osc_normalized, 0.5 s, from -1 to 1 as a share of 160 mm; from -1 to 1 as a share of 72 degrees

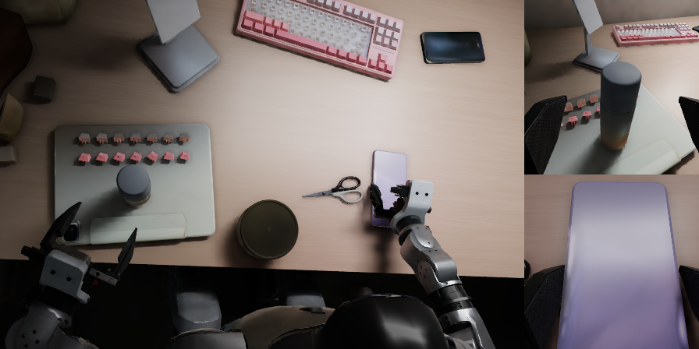R 277 -272 12, 74 -4 -67, -4 -100 1, 79. L 164 279 204, 89 -37 -26, -37 -93 5, 82. Camera 131 208 884, 17 -22 -96, 4 -97 23

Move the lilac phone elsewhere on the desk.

[-0.059, -0.175, 0.130, 0.000, 0.008, -0.033, -0.46, 0.000, 0.000, 0.000, 0.000, 0.000, 0.000, -1.00]
